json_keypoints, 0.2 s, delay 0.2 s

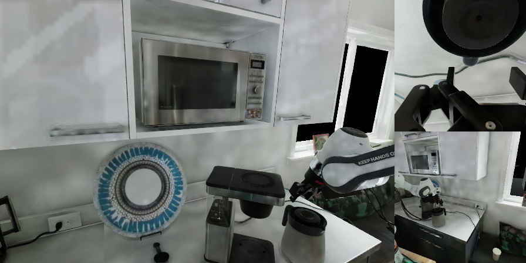R 524 -134 226, 43 -9 -90, 26 97 3, 70. Camera 133 597 650, 83 -51 -21, -52 -85 2
{"arm": {"points": [472.2, -123.8, 334.0, 512.5, -177.8, 225.0, 535.5, -91.1, 227.5]}}

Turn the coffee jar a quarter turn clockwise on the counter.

{"arm": {"points": [518.4, -139.9, 297.8, 543.6, -195.3, 184.9, 571.1, -109.4, 185.0]}}
